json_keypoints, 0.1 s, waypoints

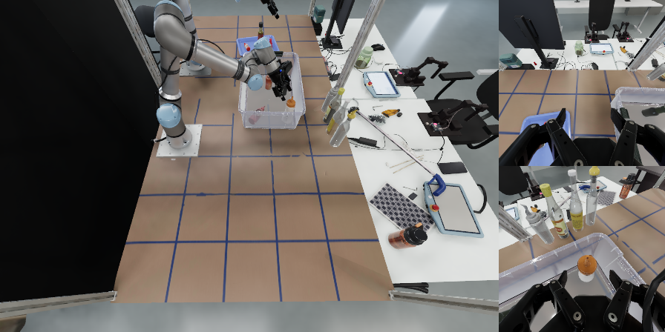R 645 -198 195, 54 -30 -79, -49 -87 0, 87. L 617 422 334, 64 1 -76, 1 -100 0, 88. Camera 436 -1116 995, -1 49 -87, 100 0 -1
{"right": {"points": [581.2, -162.5, 289.5, 671.6, -151.6, 194.7, 619.3, -245.3, 194.7]}, "left": {"points": [539.9, 421.2, 426.2, 617.6, 368.2, 334.3, 616.7, 475.7, 334.5]}}

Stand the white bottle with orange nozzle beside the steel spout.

{"right": {"points": [605.2, -178.1, 250.3, 695.6, -167.6, 155.4, 642.9, -261.4, 155.9]}, "left": {"points": [539.6, 421.2, 426.7, 617.2, 367.8, 335.0, 616.7, 475.4, 335.0]}}
